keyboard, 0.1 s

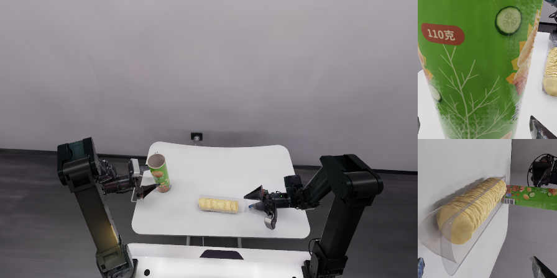R 180 813 356, -93 37 9, -36 -93 4, 86. L -208 784 454, 92 15 35, 36 -1 -93, 87. Camera 886, 2 77 64, 100 -2 0

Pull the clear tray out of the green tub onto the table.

R> d6 r7 w1 k1 e1 l1 L> a9 r6 s2 q1
